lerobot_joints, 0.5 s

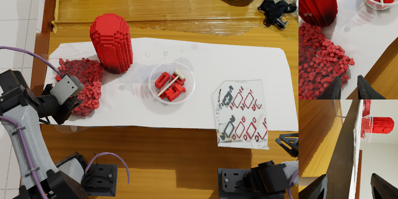R joints -73 149 72 -90 -38 97, 147 -396 1, 36 91 -17, 4 17 98, 50. L joints 33 63 50 -69 39 77, 210 287 173, 44 -47 -77, -72 -69 1, 19. Camera -47 50 933, 33 2 -94, 4 -100 -1
{"right_j1.pos": -72.9, "right_j2.pos": 149.4, "right_j3.pos": 72.2, "right_j4.pos": -89.9, "right_j5.pos": -38.3, "right_j6.pos": 96.9, "right_grip.pos": 56, "left_j1.pos": 33.4, "left_j2.pos": 63.3, "left_j3.pos": 49.9, "left_j4.pos": -68.8, "left_j5.pos": 39.1, "left_j6.pos": 76.6, "left_grip.pos": 21}

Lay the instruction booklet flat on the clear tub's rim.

{"right_j1.pos": -68.8, "right_j2.pos": 151.9, "right_j3.pos": 67.0, "right_j4.pos": -89.7, "right_j5.pos": -41.3, "right_j6.pos": 93.3, "right_grip.pos": 56, "left_j1.pos": 33.4, "left_j2.pos": 63.3, "left_j3.pos": 49.9, "left_j4.pos": -68.8, "left_j5.pos": 39.1, "left_j6.pos": 76.6, "left_grip.pos": 21}
